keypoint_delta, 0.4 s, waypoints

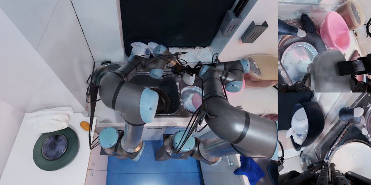R 369 796 611, -71 61 34, 46 78 -43, 7. L 355 827 598, 75 66 -12, 56 -72 -41, 76. Camera 1004, 1 87 48, 100 -1 0

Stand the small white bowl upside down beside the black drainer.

R500500500502503498498496502 L500499500477530517523472483
